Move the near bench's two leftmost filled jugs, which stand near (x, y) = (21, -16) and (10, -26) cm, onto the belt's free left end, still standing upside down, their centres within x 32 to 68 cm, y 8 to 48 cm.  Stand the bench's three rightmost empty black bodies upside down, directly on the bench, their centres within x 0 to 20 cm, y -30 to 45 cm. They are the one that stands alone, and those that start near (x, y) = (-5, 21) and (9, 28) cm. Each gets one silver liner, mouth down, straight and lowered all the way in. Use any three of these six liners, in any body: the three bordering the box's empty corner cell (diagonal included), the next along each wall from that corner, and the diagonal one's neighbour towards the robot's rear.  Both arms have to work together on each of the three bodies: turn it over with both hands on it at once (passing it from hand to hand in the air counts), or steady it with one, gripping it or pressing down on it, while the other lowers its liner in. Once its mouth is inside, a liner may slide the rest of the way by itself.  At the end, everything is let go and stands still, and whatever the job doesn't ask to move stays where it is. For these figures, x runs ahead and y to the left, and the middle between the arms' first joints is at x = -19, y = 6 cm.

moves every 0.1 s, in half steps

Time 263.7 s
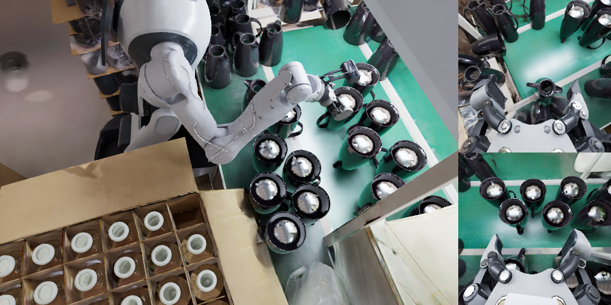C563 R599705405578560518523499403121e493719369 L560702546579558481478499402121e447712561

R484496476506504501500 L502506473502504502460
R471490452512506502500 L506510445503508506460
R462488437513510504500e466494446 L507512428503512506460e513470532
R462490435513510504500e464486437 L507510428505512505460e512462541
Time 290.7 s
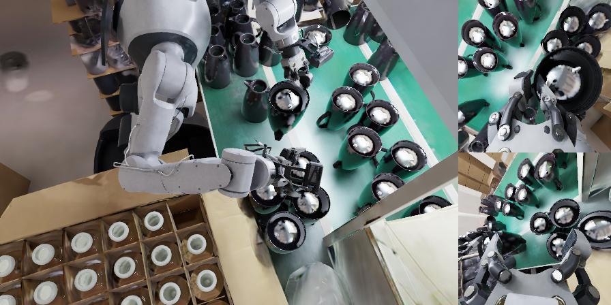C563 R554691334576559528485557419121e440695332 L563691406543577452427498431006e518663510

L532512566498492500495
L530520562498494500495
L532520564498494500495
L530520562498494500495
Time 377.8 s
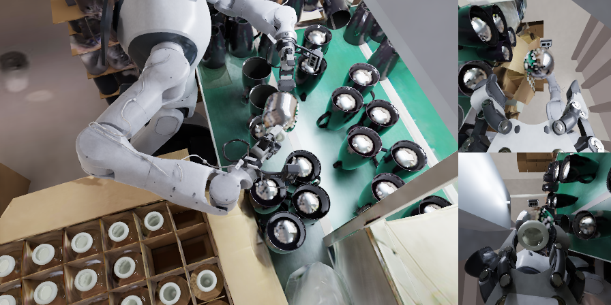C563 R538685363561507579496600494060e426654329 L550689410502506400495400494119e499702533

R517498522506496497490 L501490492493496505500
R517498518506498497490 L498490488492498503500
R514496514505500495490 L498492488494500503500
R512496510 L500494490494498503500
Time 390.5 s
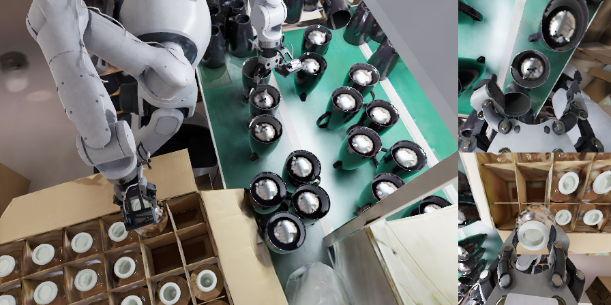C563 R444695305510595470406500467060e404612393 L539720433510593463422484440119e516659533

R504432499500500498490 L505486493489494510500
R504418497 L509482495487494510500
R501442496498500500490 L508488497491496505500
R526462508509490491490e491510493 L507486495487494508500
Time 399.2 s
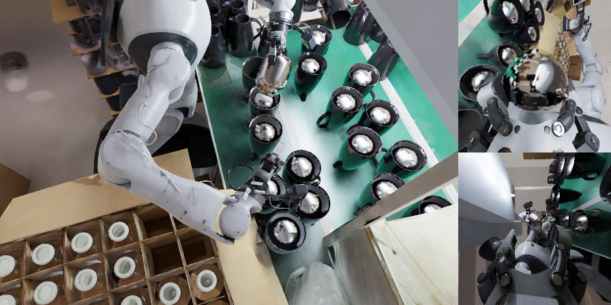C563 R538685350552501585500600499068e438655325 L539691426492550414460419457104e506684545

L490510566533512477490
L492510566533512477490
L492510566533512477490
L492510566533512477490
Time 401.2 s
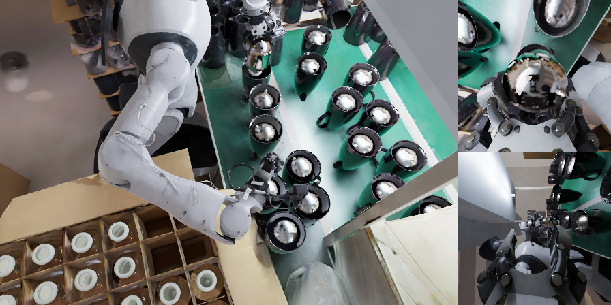C563 R538685350552501585500600499068e437657325 L530719474516595475417499444104e497653565

L499530504
L501524504e502494498
L503524504e502494498
L503524506
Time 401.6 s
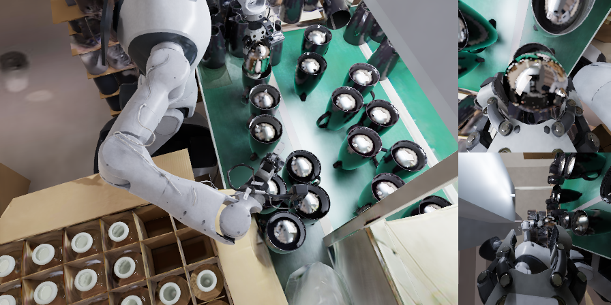C563 R538685350552501585500600499068e437657325 L530723474515595474417498444104e497654565

L505518503
L502518502
L505516503
L505514503
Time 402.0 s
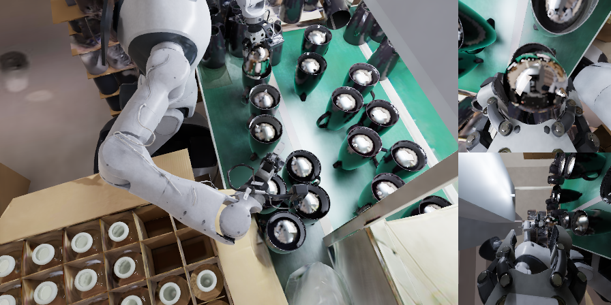C563 R538685350552501585500600499068e437657325 L530726474515595475417499444104e497655565

L505514503
Re496510501 L505514503
Re496510501 L503512506
L505506503
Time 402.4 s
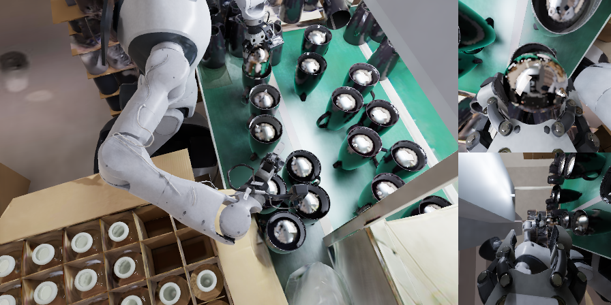C563 R538685350552501585500600499068e437658325 L530728474515595475417499444104e498656565

L505504503
L505502503
L505502503
L505502503
L503502504
hold
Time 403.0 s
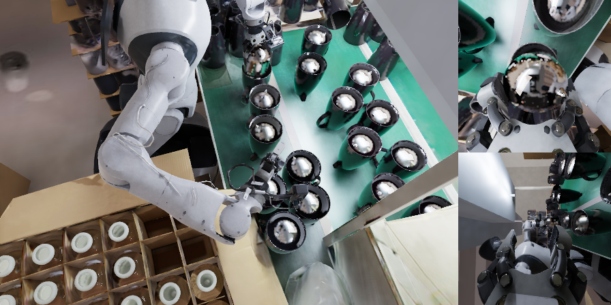C563 R538685350552501585500600499068e437658325 L530729474516596475418499443104e498656565

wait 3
L500506500
L500510500
L500512500
L500512500
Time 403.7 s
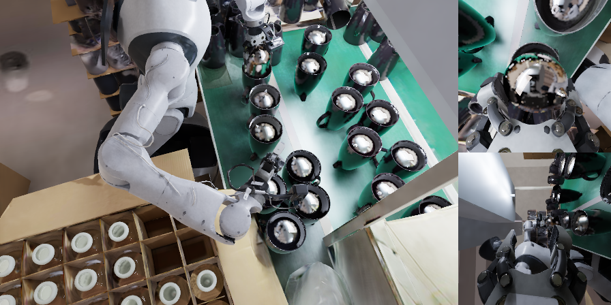C563 R538685350552501585500600499068e437658325 L530730474516596475418499443104e498656565

L500512498
L498512498
L498512498
L500512498
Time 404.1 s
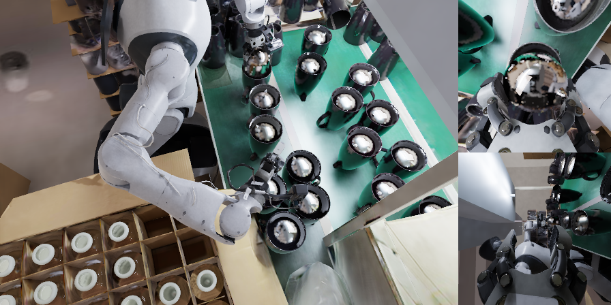C563 R538685350552501585500600499068e437658325 L530733474516596475418499443104e498657565

L500512498
L500512500
L498512500
L498512498
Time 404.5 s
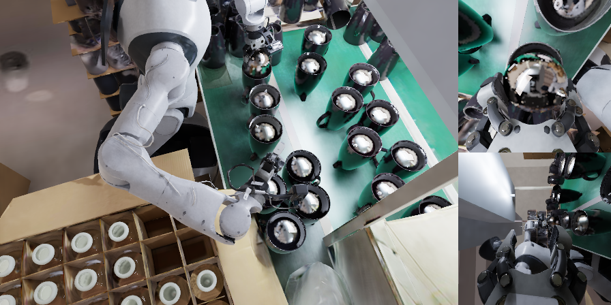C563 R538685350552501585500600499068e437658325 L530735474516596475418499443104e498658564

L500512498
L500512498
L500512498
L498512498
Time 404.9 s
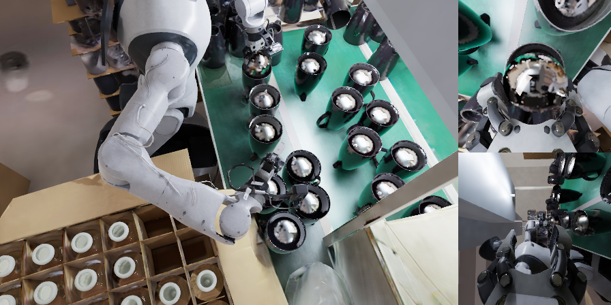C563 R538685350552501585500600499068e437658325 L531737474516596475418499443104e498659564

L498512498
L498512498
L500512498
L500512500
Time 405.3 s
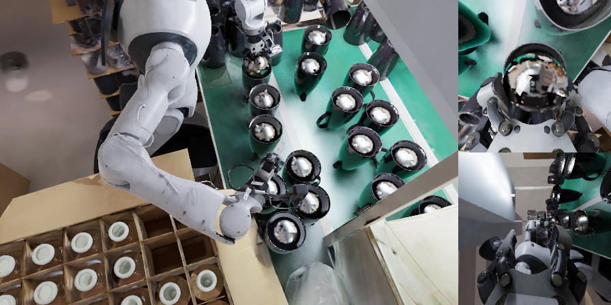C563 R538685350552501585500600499068e437658325 L531740474516596475418499443104e498660564

L500512500
L498506498
hold
hold
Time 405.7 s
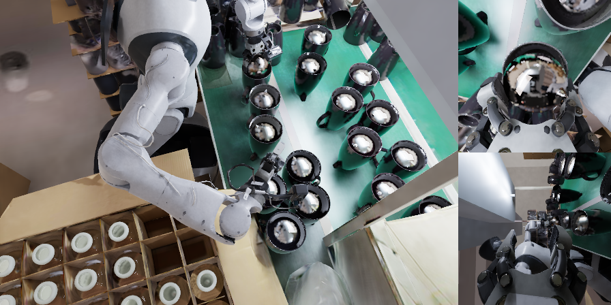C563 R538685350552501585500600499068e437658325 L531741474516596475418499443104e499661564

hold
L498500498500500498517
L500500498500500498517
L498500500500500500515
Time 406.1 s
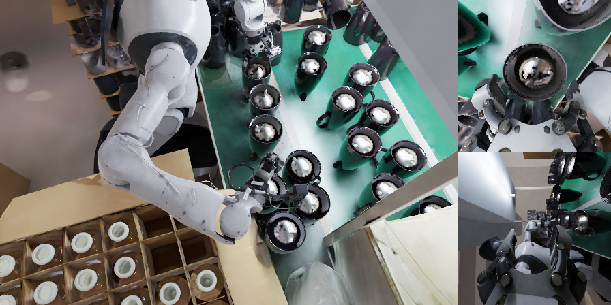C563 R538685350552501585500600499068e437658325 L531740474517595475418499443118e499661564

hold
hold
hold
hold
L497460507
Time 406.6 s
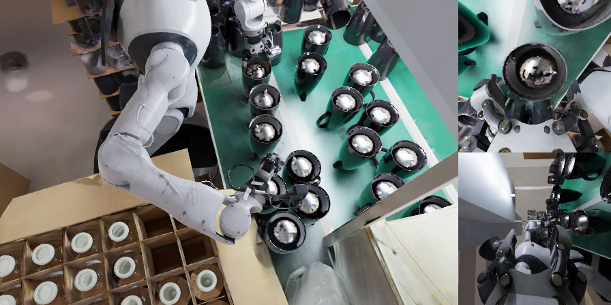C563 R538685350552501585500600499068e437658325 L530740474516596475418499443119e498660564

L494420513
L500394510
L498394512
L498396512
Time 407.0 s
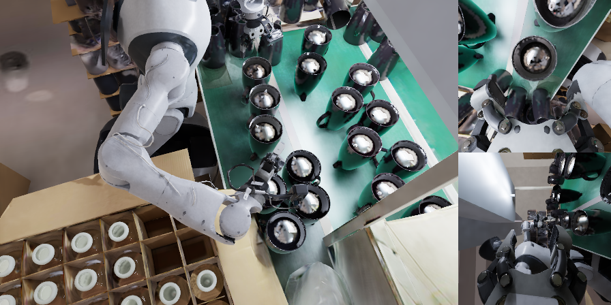C563 R538685350552501585500600499068e437658325 L528724477515596475418498443119e495654567

L498396512
L501436506
L504474499
hold
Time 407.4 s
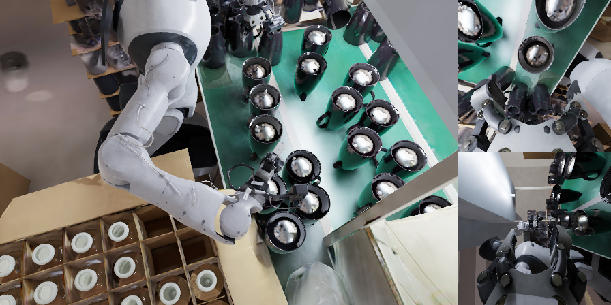C563 R538685350552501585500600499068e437658325 L528711478516595475418499443119e492649569

hold
hold
hold
hold
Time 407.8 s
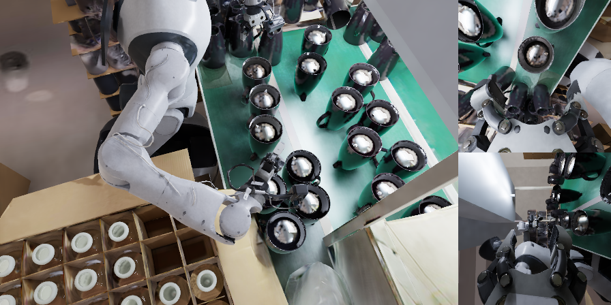C563 R538685350552501585500600499068e437658325 L528711478516595475418499443119e492649569

hold
hold
hold
hold
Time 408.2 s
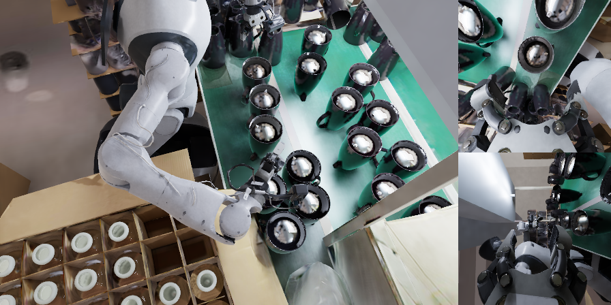C563 R538685350552501585500600499068e437658325 L528711478517595475418499443119e492649569

hold
hold
hold
